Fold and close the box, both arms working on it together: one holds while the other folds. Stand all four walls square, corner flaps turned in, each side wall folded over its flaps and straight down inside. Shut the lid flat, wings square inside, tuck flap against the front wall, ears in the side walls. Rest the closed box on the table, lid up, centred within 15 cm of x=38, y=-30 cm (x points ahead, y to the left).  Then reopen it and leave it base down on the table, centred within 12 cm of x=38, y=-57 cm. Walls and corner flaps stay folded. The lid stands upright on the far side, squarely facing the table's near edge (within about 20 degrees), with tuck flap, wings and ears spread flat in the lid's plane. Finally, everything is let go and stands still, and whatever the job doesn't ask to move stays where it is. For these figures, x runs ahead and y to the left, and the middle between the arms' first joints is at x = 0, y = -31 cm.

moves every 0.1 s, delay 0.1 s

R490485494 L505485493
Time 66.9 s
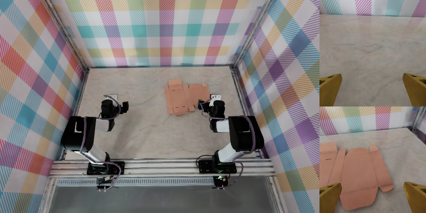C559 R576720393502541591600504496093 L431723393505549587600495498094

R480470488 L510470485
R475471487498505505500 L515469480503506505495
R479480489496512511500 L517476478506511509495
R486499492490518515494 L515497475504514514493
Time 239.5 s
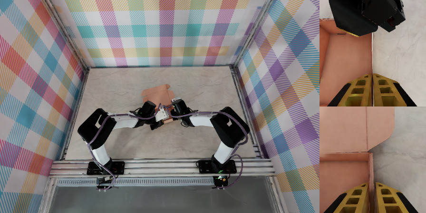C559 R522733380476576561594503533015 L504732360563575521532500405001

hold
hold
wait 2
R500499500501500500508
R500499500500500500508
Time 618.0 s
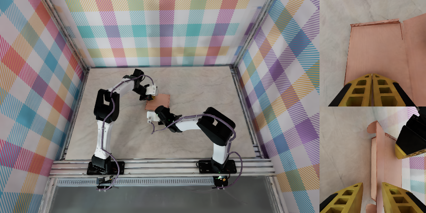C559 R496730375468564570506428569026 L489728402564577501487512402000

R504494485496508507500 L499502500
R507486496496514513500 L499502500
R510479503496519517495 L499502500
R510476505497521520495 L499502500
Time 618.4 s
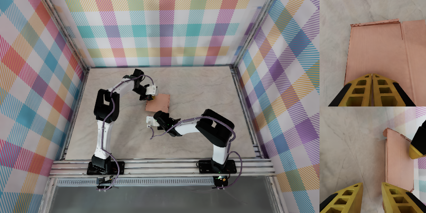C559 R496732370468566568513432572025 L489728402564577501487512402000

R511475505496522521494 L499502500
R512477505496522521500 L499502500
R511477505496522521495 L499502500
R512477505496523521500 L499502500
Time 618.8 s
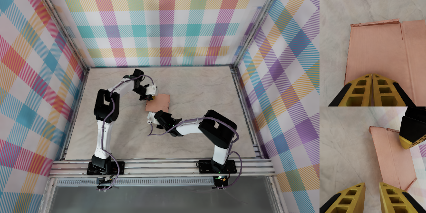C559 R497729370469564570536440571018 L489728402564577501487512402000

R512477505495523521495 L499502500
R513477505495523521500 L499502500
R513478505495523521500 L499502500
R513478506496523521500 L499502500
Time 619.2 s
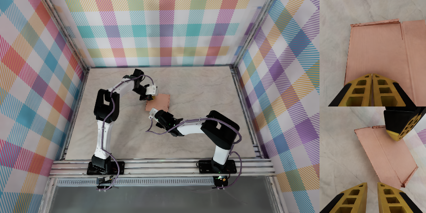C559 R498727370471564571558453566013 L489728402564577501487512402000

R513480507496523521500 L499502499
R513482509496523521500 L499502499
R512484510496522521500 L499502500
R512484510496522521500 L499502500
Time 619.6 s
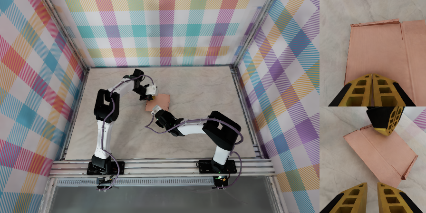C559 R499726371472563572574466558013 L489728402564577501487512402000

R513485512496523521495 L499502500
R512485512496523521495 L499502500
R512485512496523521500 L499502500
R512486512496523521500 L499502499
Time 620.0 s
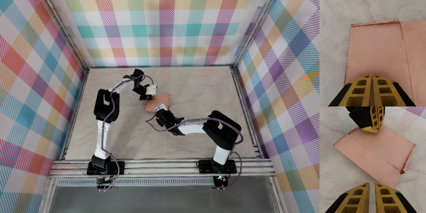C559 R501726372474563573589486544006 L489728402564577501487512402000

R511486513496524521500 L499502499
R511486514496524521500 L499502500
R510486514496523520495 L499502500
R509486515496523520495 L499502500
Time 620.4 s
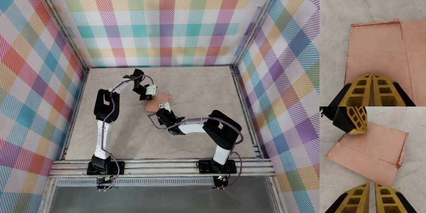C559 R503726373476563574596502529003 L489728402564577501487512402000

R507485513498518515500 L499502499
R505485512500513510500 L499502500
R505486510501509506500 L499502500
R505486510502507504500 L499502499
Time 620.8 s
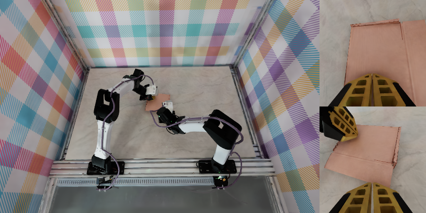C559 R503726375477564574597515516000 L489728402564577501487512402000

R505487510502507502500 L499502500
R505487510502506502500 L499502500
R504487508502505501500 L499502500
R503491505502503501500 L499502500
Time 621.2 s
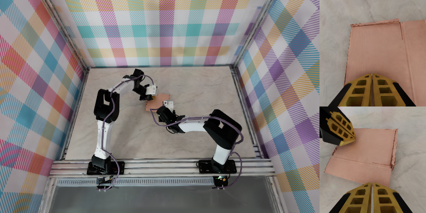C559 R504725377480563575598517512000 L489728402564577501487512402000

R502494502 L499502500
R500494501 L499502499
R499495500 L499502500
R499495500 L499502499
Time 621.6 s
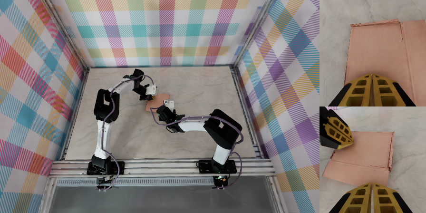C559 R505724377481563576598516511000 L489728402564577501487512402000

R499495500 L499502499
R499496500 L499502499
R499498500 L499502500
L499502500
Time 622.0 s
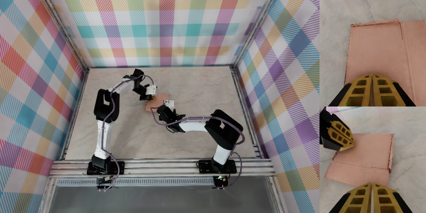C559 R505723377481562576598517511000 L489728402564577501487512402000

L499502500
L499502499
R500505501499500504500 L499502500
R500509502499500509500 L499502499
R500513503498500513500 L499502500
R500517501498499515500 L499502500
R497516498497497513500 L499502499
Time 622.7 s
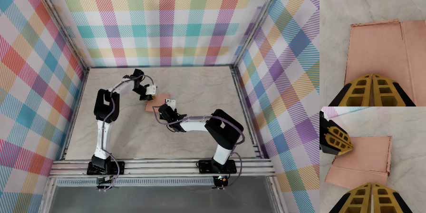C559 R506723379479560577597523508000 L489728402564577501487512402000

R494515497498497509500 L499502499
R493515496498496506500 L499502500
R494518495498497504500 L499502499
R496523494497497502500 L499502500
